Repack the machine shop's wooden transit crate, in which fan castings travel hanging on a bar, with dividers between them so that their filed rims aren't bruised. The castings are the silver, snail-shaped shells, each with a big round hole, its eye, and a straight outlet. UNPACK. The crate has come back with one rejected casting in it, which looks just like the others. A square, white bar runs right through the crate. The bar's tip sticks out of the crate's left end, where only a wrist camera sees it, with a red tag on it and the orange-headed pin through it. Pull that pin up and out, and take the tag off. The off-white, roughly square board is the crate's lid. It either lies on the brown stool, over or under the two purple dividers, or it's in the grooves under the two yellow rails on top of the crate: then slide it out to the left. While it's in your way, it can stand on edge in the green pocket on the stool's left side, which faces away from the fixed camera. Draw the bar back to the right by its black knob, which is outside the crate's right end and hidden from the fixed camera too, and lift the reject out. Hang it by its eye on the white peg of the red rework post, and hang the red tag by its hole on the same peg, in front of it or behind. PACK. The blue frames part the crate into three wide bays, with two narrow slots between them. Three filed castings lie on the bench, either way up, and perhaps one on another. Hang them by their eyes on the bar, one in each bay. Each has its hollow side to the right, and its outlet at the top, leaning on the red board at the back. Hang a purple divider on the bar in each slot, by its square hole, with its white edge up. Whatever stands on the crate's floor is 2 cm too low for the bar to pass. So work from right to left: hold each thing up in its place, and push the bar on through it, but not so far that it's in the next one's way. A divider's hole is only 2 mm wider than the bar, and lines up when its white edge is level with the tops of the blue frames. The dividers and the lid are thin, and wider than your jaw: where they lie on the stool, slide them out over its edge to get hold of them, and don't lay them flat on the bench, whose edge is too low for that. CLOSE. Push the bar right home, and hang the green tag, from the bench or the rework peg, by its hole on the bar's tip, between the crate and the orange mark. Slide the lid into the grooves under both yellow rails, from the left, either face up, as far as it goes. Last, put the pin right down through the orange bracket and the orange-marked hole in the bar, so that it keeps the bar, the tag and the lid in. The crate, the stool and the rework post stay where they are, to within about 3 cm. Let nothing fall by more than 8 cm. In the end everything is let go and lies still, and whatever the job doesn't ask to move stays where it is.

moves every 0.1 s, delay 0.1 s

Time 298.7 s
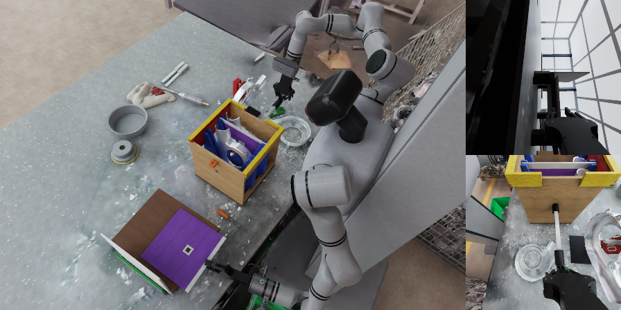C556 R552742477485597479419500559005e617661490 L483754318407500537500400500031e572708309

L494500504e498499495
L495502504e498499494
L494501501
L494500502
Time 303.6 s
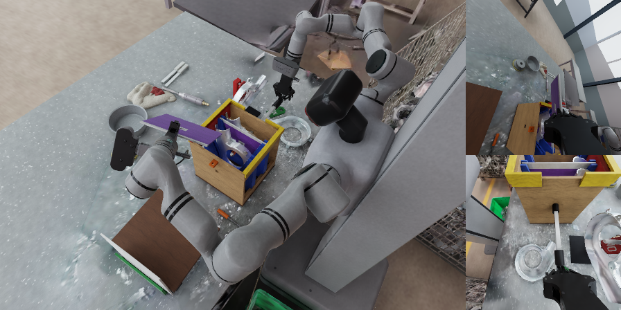C556 R552742477485597479419500559005e617661490 L466676390499566575532429562004e502635291

L524486519489506504497
L527486519488505505497
L527487518489506505497
L527487516489506506497
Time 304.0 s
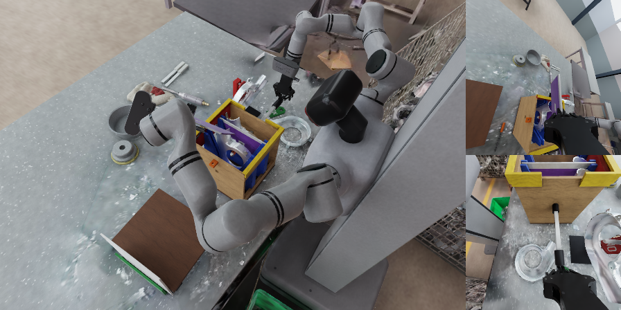C556 R552742477485597479419500559005e617661490 L476671397501577563540442571004e499626302

L530488515488505507497
L527489513490505506497
L527490512489506508497
L530491511486505510497
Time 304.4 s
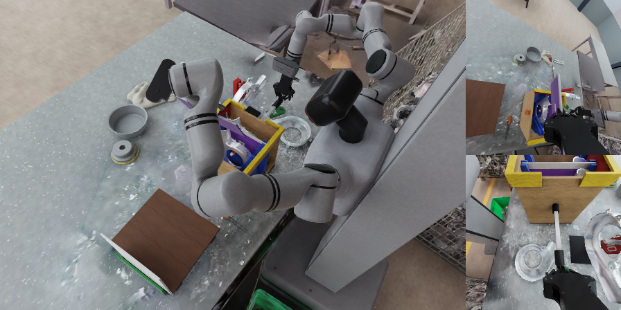C556 R552742477485597479419500559005e617661490 L486668401496587549547458578004e497619314

L523492510492505507497
L520493507492504508497
L519496503489501510497
L520494507492504508497
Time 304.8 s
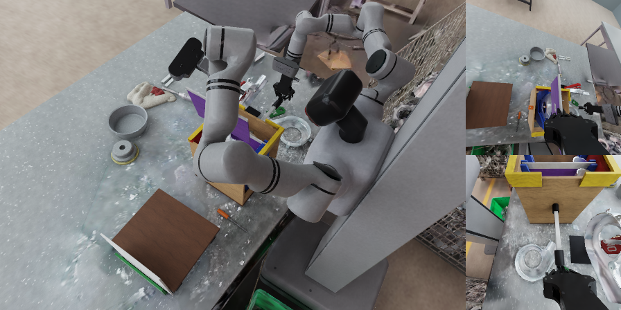C556 R552742477485597479419500559005e617661490 L495665403487592536555476580004e498614327

L514496505492503507497
L512497502492500508497
L515496504493502507497
L511497502494502506497
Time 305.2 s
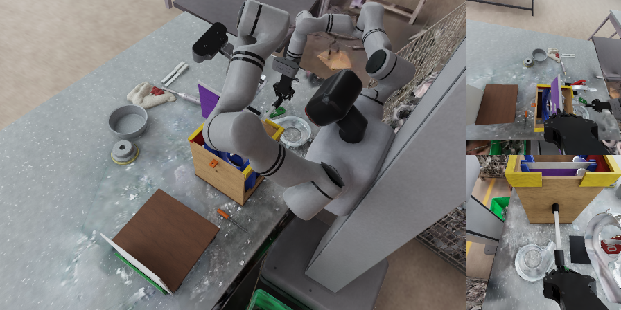C556 R552742477485597479419500559005e617661490 L501663405479594527558490580004e502609337

L507502501496500504497
L505506501497500503497
L503507501497500502497
L503507501497500502497
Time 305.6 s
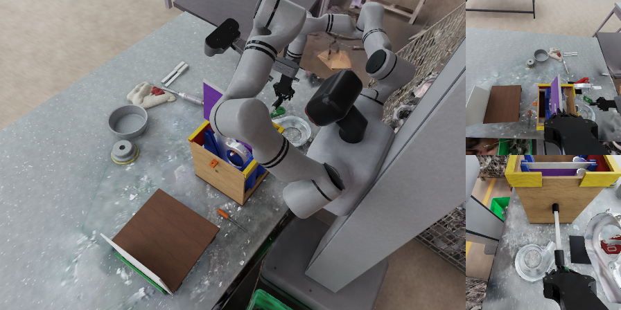C556 R552742477485597479419500559005e617661490 L503664405475594523559496581004e504608343

L503507500497500502497
L503506500498501502497
L501503500
hold
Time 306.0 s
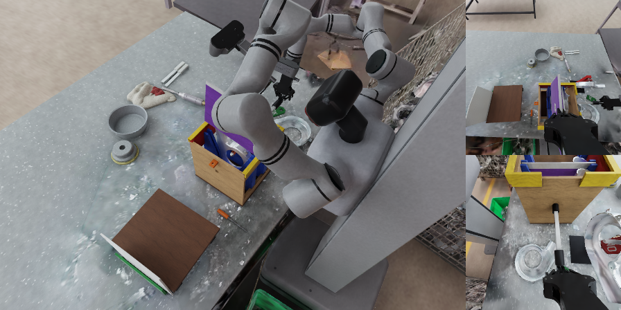C556 R552742477485597479419500559005e617661490 L504666405473594521560500580004e505608345

hold
hold
L500507501
L500514501500500501497
L499516500
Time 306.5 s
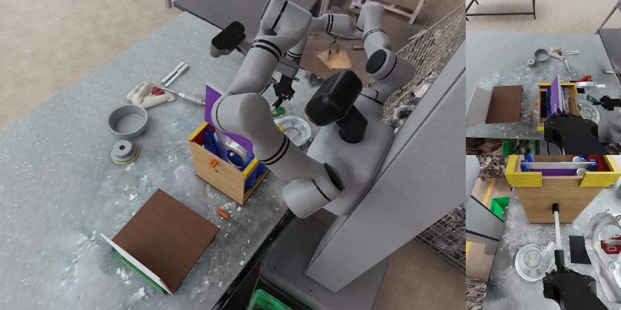C556 R552742477485597479419500559005e617661490 L504668405472594521560500580004e504609345

L499515500
L500513500
L500512499
L500509499
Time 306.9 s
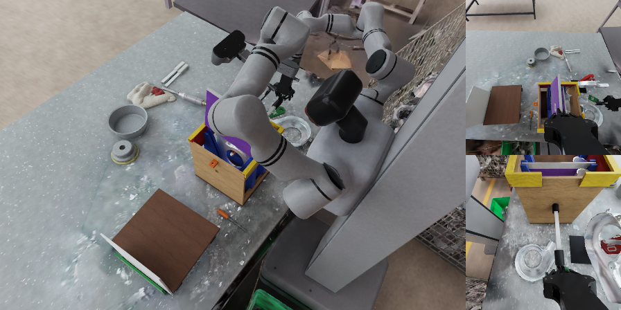C556 R552742477485597479419500559005e617661490 L504674405472594521560500580004e503610344

L500507499499499499497
L500506500499500498497
L499507500498500497497
L497507501498499497497
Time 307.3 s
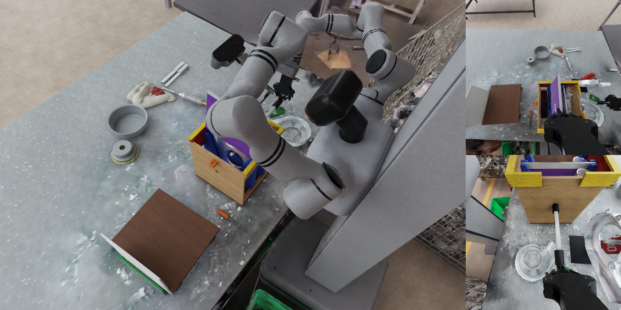C556 R552742477485597479419500559005e617661490 L504676405474594520560500580004e502611345

L496508502498499497497
L495510503497500496497
L494512504497500496497
L494516504497499496497
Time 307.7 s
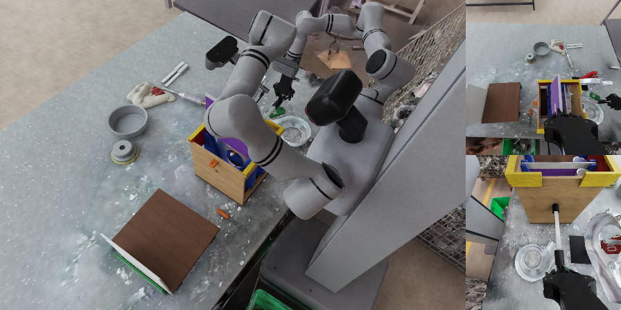C556 R552742477485597479419500559005e617661490 L502680407479596516560500580004e500614347

L495520503497500497497
L496528503498500497497
L496533502
L498537500
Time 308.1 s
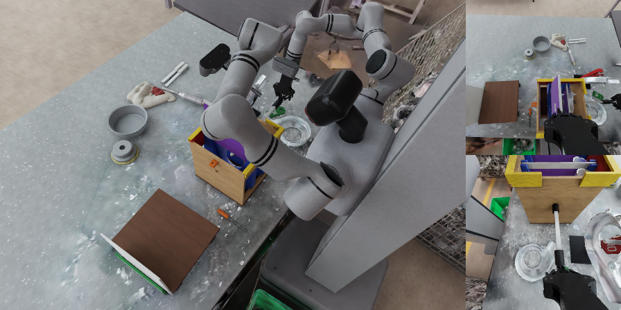C556 R552742477485597479419500559005e617661490 L500689408482597514560500580004e497619349

L499538500499500499497e488522504
L499531500e490520505
L500531500
L500534500
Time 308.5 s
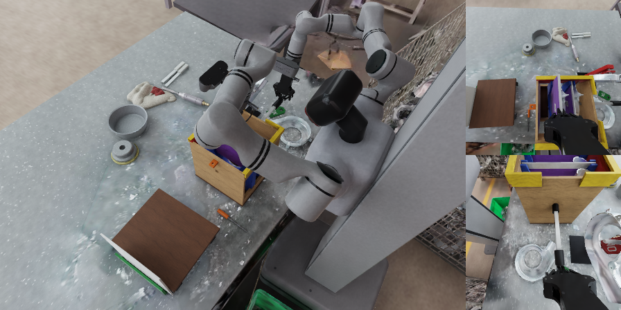C556 R552742477485597479419500559005e617661490 L500702408482597514560500580004e494626350

L500532499
L500528499
L500525500
L500523500
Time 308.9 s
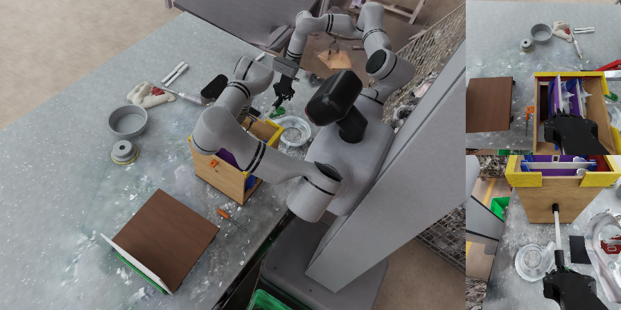C556 R552742477485597479419500559005e617661490 L500714408482598513560500580004e491631350

L500518500
L500514499
L500509499
L500508500
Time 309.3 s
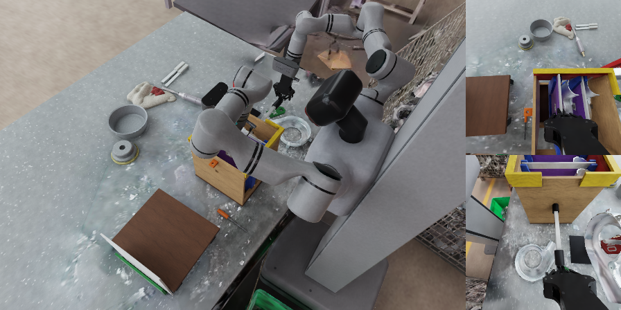C556 R552742477485597479419500559005e617661490 L500720408482598513560500580004e491634351

L500508500
L500508499
L500507499
L500508499e498510501
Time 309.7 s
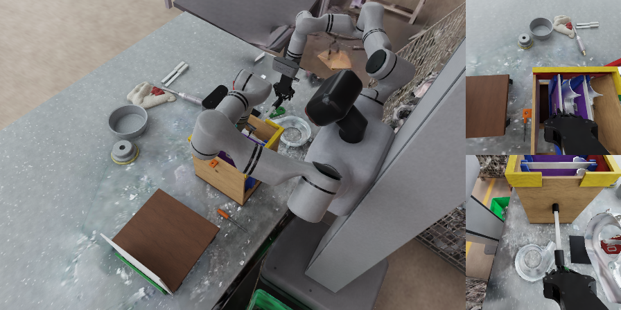C556 R552742477485597479419500559005e617661490 L500723408482597513560500580004e490637351

L500508499e498510502
L500506499
L500502499
hold
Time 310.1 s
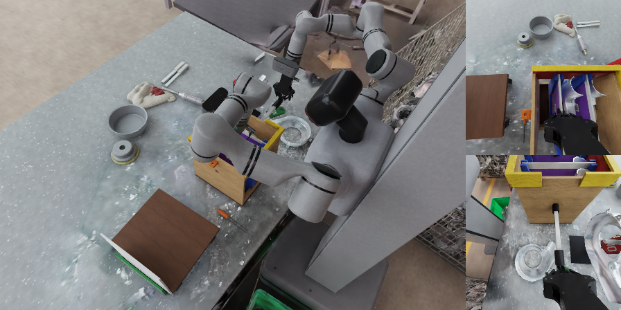C556 R552742477485597479419500559005e617661490 L500724408482598514560500580004e490638351

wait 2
L501501499
L502502498
L501501499
hold
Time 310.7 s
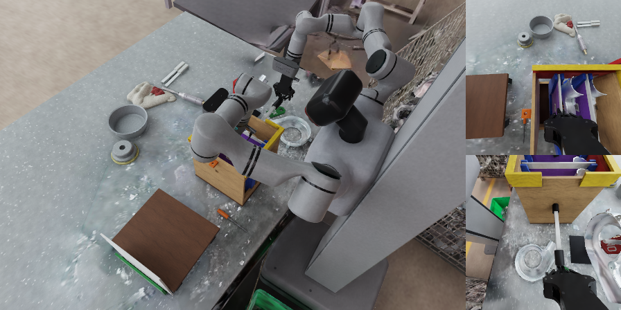C556 R552742477485597479419500559005e617661490 L500724408482598513560500580004e490638351

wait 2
R498500496
R495499493
R496499494
R495499493
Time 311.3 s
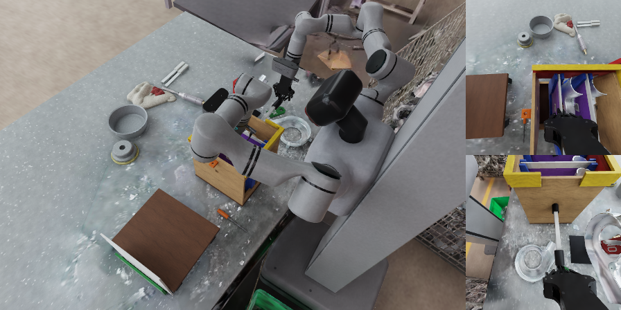C556 R552742476486597479420501559005e616661490 L500724408482598513560500580004e490638351

R494500492
R494500491
R494500492
R494499491
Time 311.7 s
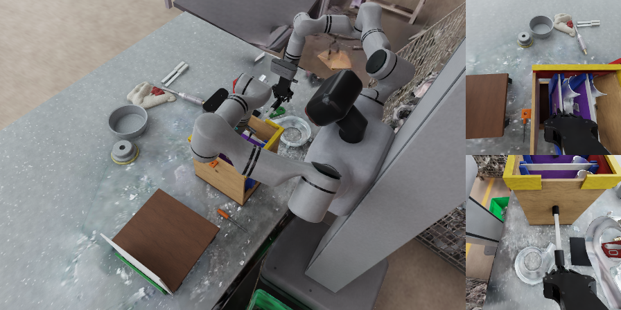C556 R550742475486597480420501559005e615661490 L500724408482598513560500580004e490638351

R493499491
R495499493
R496500495
R497500496
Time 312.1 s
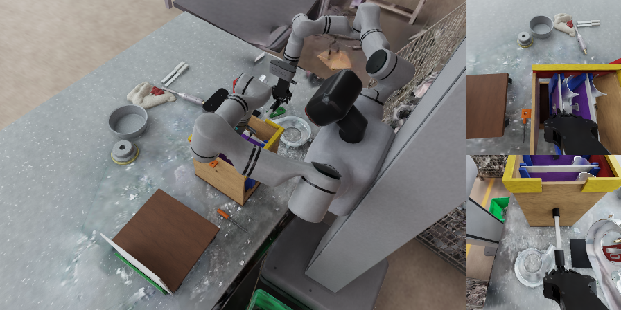C556 R549742473486597480420501559005e614661490 L500724408482598513560500580004e490638351

R497499497
R497499497
R498499497
R498499497
R498499497
R498499497
R497499497
R498499498
R498500498
R498500498
R498499498
R498499498
R498500498
R498500498
R498499498
R498499498
R498500498
R509500509501503500518 L500500500500500500522
R519501520501507499518 L500500500500500500522
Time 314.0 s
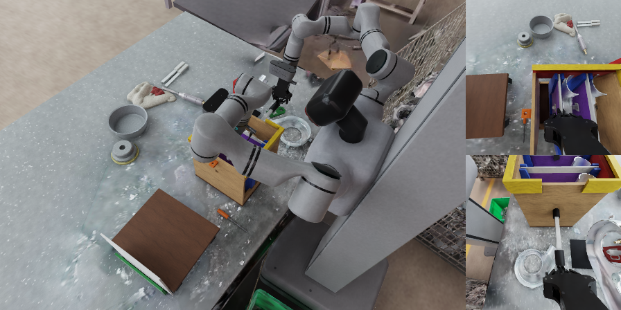C556 R549742473485597479420500560010e615661490 L500724408482598513560500580007e490638351

R522502524502507497513 L500500500500500500518
R518511518502511497500 L503486499500500500505
R516520513502515498500 L505471497500501500500
R513517509502509498500 L502476500
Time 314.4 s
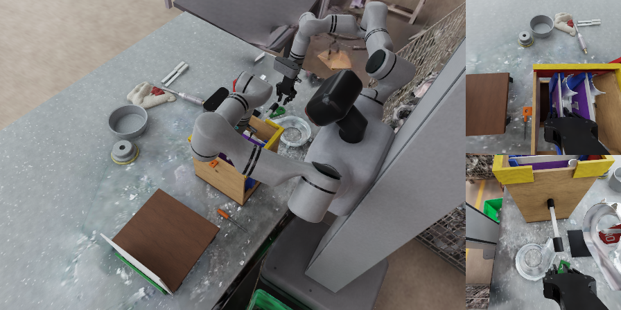C556 R556746480484597484431501572023e621661489 L502719407483598513560500580025e490636350

R504514501501510500500 L494479504503508500500
R496515496500515501500 L490475507504515498500
R501519496499516501500 L486473509506516498500
R502517500500516502500 L487477508506516498500
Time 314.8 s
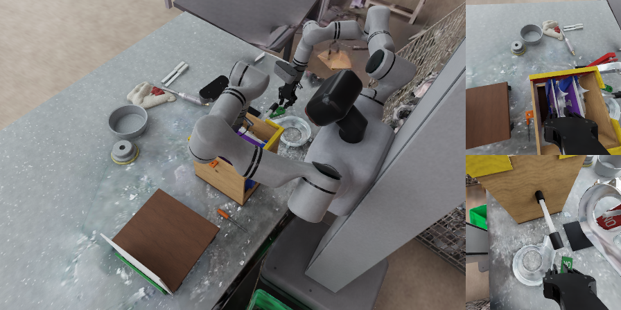C556 R556751479480597487446500584023e625665488 L499710409487597520575496566025e489633345

R507526500500516502500 L488479507506515498500
R508534499499515501500e515526489 L488480506506515498500
R508526498499509500500 L492487504504509498500e496507489
R503510499500503500500 L493487503505509498500e497508488
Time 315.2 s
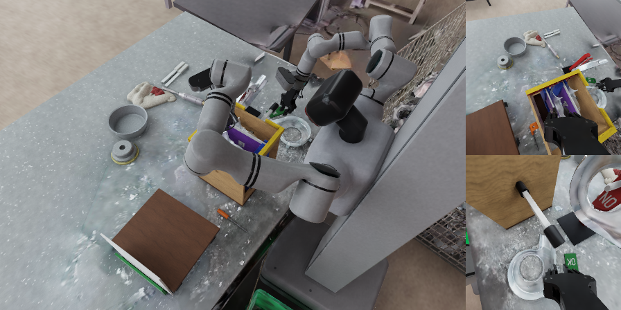C556 R558761479476597490463501593023e630671485 L495702412496595530588489546025e488634337

R501502501 L493484503506515499500
R501501501 L490480501508515499500
R501501501 L491480500508515499500
R501501501 L491481499508515499500
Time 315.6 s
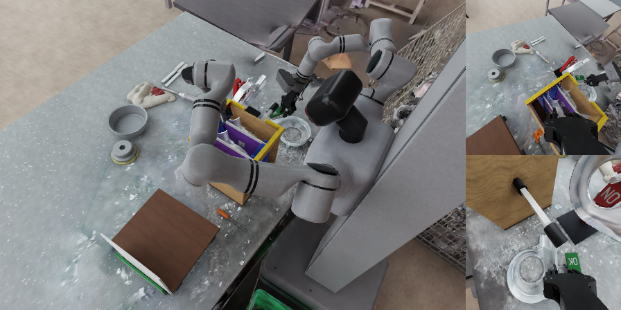C556 R558762479476597490463500593023e630672485 L492695413504592539596485525025e487636332

R502501502 L492481498509515500500
R502501502 L493481496509515500500
R501501501 L493482495509515500500
R501501501 L494482495510515501500
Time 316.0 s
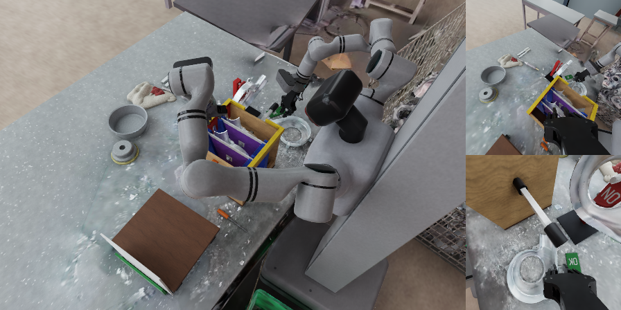C556 R558762479476597490463500593023e630672485 L489687412514586548599485498025e487638326

R502501501 L494483494511514501500
R501501501 L495483493511514501500
R501501501 L495484492511514501500
R501501501 L497484492511513501500
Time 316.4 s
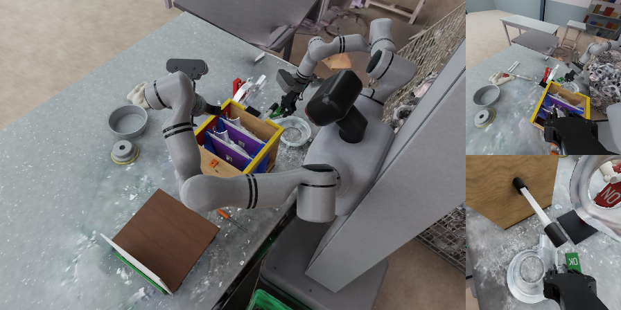C556 R558762479476597490463500593023e630672485 L487679409525577558595491471025e486642321

R501501501 L498485491511513501500
R501500501 L499485490512513502500
R501500501 L500486490513513502500e499515494
L501486488514512502500e500516494
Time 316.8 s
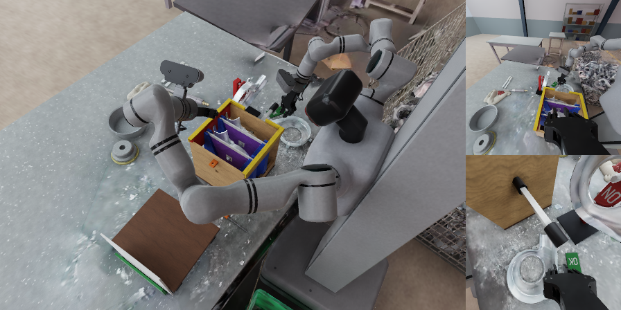C556 R558762479476597490463500593023e630672485 L487673406534568565589500454025e486645318

L502488487513512501500
L503488486513512501500
L504487487514512502500
L504488487513510502500
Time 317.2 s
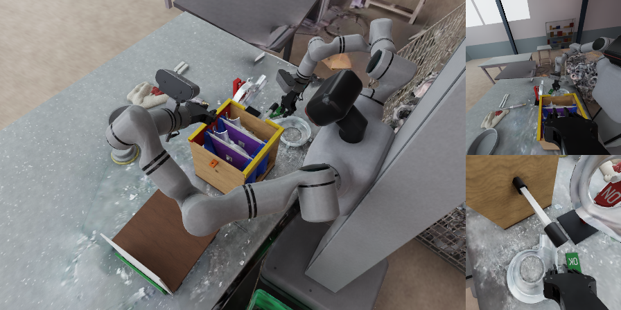C556 R558762479476597490463500593023e630672485 L488668401544556570578515439025e486650316

L504491488511508502500
L504493490509506502500
L502496494505503500500
L501496495504503500500
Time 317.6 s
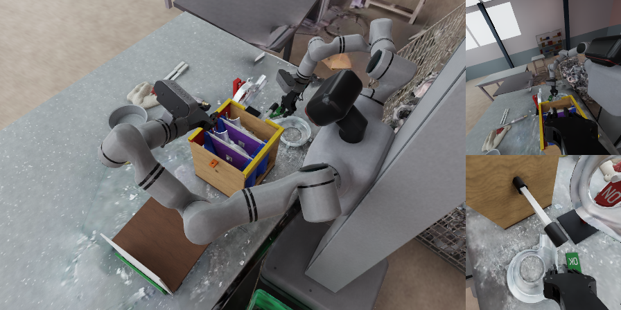C556 R559762479476597490463500593023e630672485 L490665397549548572572524435025e487653315

L501496495505504501500
L502495495505504501500
L502496495505503501500
L502496495505503501500
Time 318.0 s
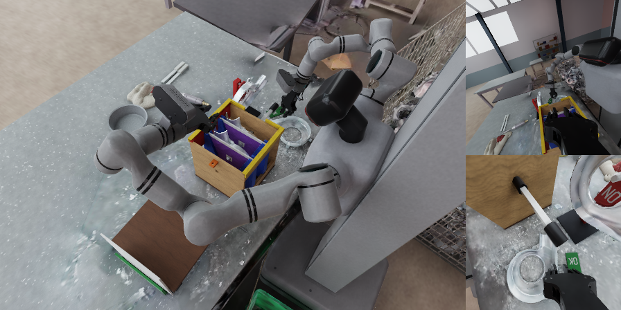C556 R559762479476597490463500593023e630672485 L490663395552544573568530433025e487654314

L502496495505503501500
L501497497503502501500e501496495
Le501495495
hold
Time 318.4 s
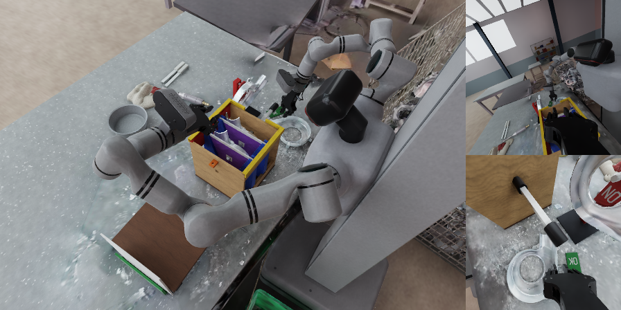C556 R559762479476597490463500593023e630672485 L491662393554542573565534432025e487654314

hold
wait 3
R499507500
R497515499
R496517496
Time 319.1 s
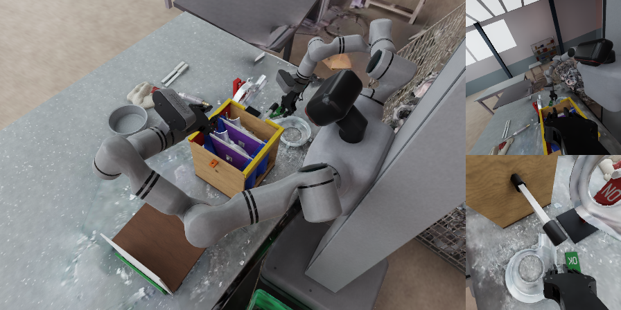C556 R559765480477597491464500593023e630673484 L491662393554542573565534432025e487653313

R495514495499501501500
R495511497
R497507497
R497506497
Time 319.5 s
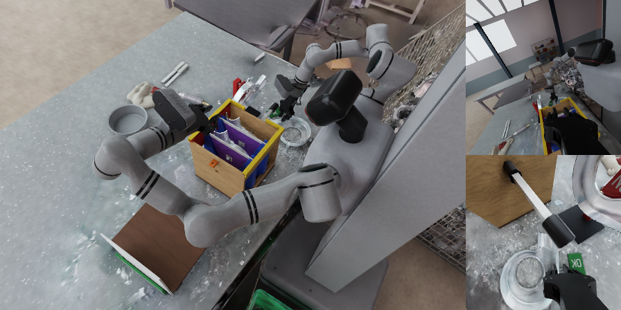C556 R558769479476597491464500593023e628677483 L491662393554542573565534432025e487653313

R497507497
R497507497
R496507497
R496507497
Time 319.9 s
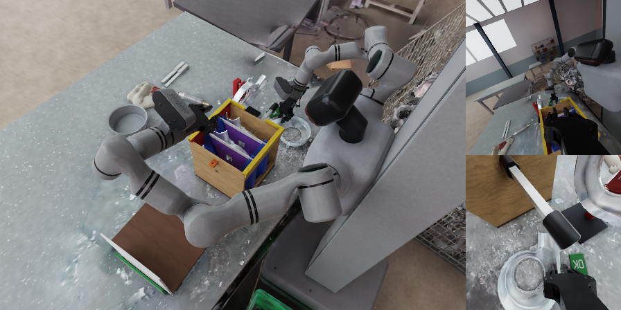C556 R557772479476597491465500594023e628678483 L491662393554542573565534432025e487653313

R497505498
R498502498
R498500498
R498500498
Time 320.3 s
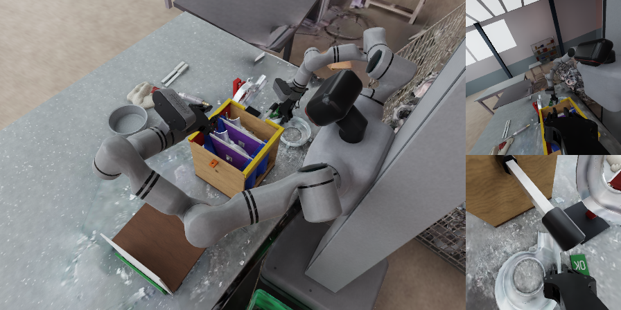C556 R556773479476597491465500593023e627679483 L491662393554542573565534432025e487653313

R498500498
R498500498
R498500498
R498500498
R499500498
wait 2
R500500499500500500477
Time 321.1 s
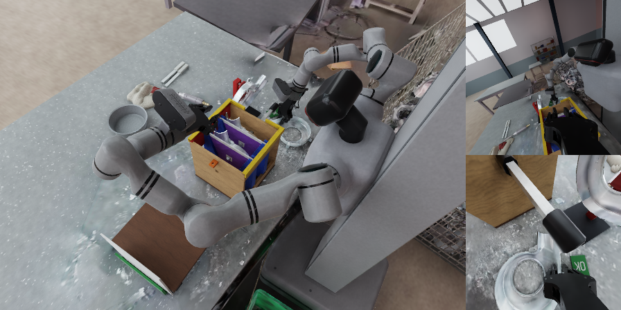C556 R556773478476597491464500593023e627679483 L491662393554542573565534432025e487653313

R500500499500500500477
R500500500500500500487
hold
hold
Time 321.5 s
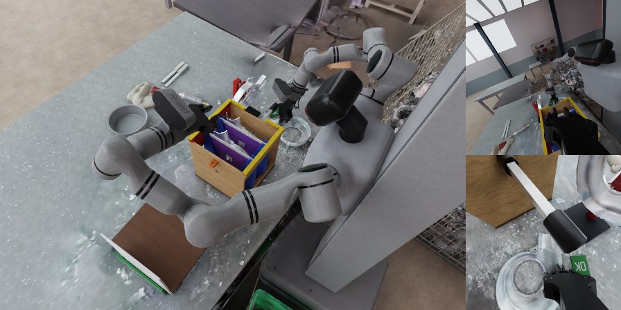C556 R556773478476597491464500593005e627678483 L491662393554542573565534432025e487653313

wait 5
R501485500
R501470501
R511461511497497499496
R523460520495496497496
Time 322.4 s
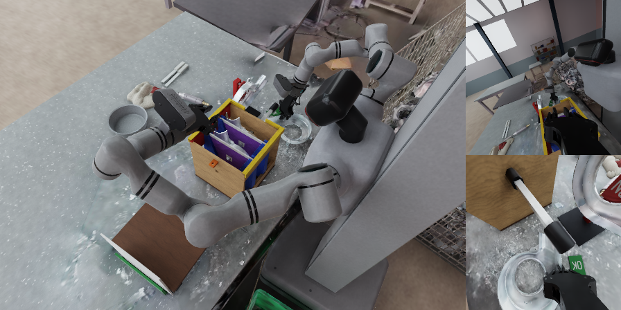C556 R559761480477596487461503592004e629672485 L491662393554542573565534432025e487653313

R531458527493497495496
R533457525491495496496
R521450515488493498496
R510445503486492499496
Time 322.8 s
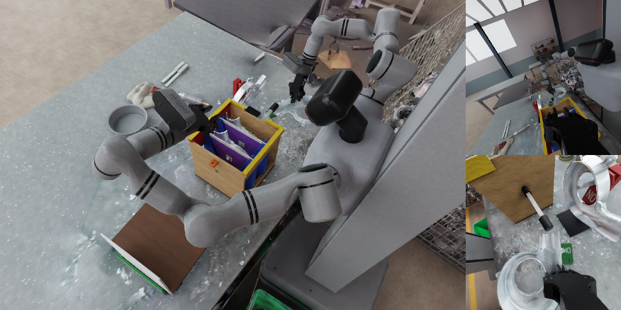C556 R569746488483595474454516587004e630662487 L491662393554542573565534432025e487653313

R488447486488492502496
R475453474490492503496
R466461466491492506496
R463466465492493507496e476504503
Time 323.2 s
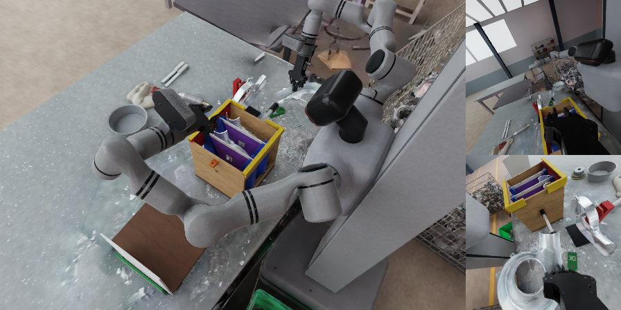C556 R559725478482588457443526578004e621657489 L491662393554542573565534432025e487653313

R468475468493494506496e479507502
R473482472495494505496
R475484475495495505496
R482487482497496504496
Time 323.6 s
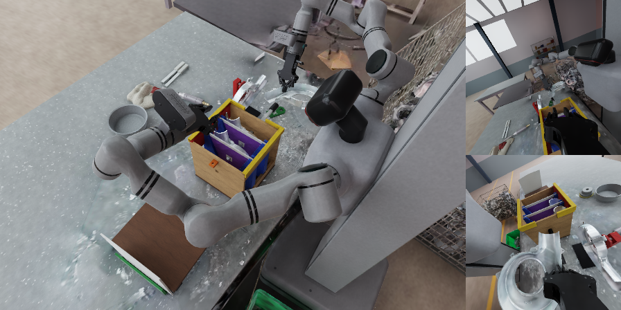C556 R549719469479584450436527572004e615658490 L491662393554542573565534432025e487653313

R482488483497497504496
R478487480497496505496
R473484476496496507496
R481488483497497504496
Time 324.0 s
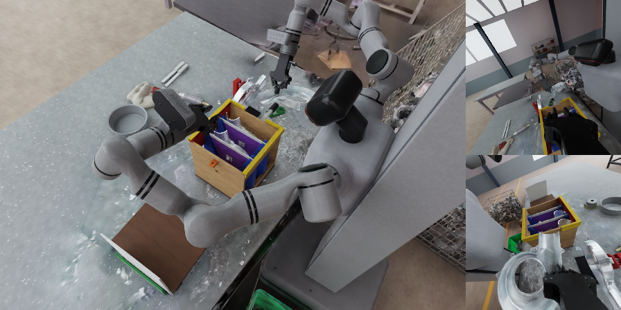C556 R541714462476580446431525568004e609659490 L491662393554542573565534432025e487653313

R481489483497497505496
R477487480496496506496
R473484476495495508496
R481488483497497505496
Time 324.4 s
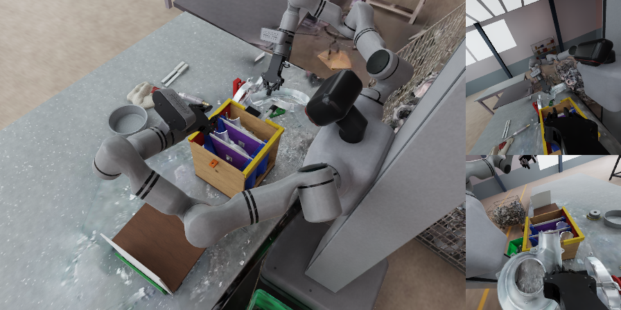C556 R531709454472575440426522563004e603660489 L491662393554542573565534432025e487653313

R481488484497497506496
R476486481497496508496
R471483477496496509496
R481487483497497506496
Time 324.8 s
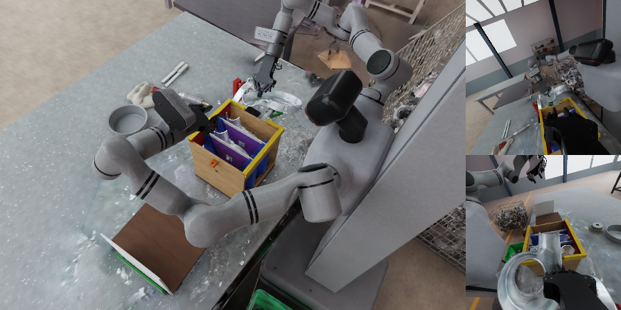C556 R523704448468571437421517559004e599661488 L491662393554542573565534432025e487653313

R481487484497497507496
R477485482497496509496
R472482478496496511496
R481487484497497507496
